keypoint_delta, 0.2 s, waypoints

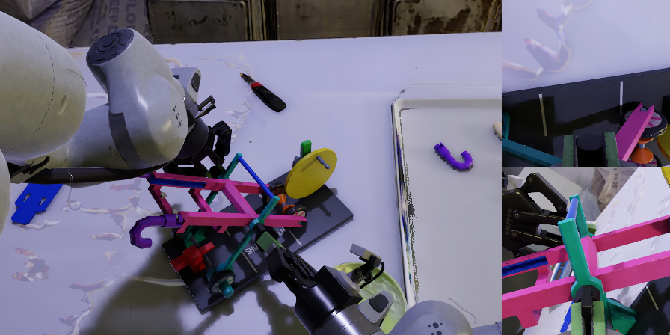R -37 719 422, -55 1 84, 45 85 28, 7. L -132 715 570, 24 96 15, 81 -28 52, 19. Camera 846, -7 78 63, 100 9 0

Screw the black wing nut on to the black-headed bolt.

R499500500478455485526545515 L500498499485506490516495510
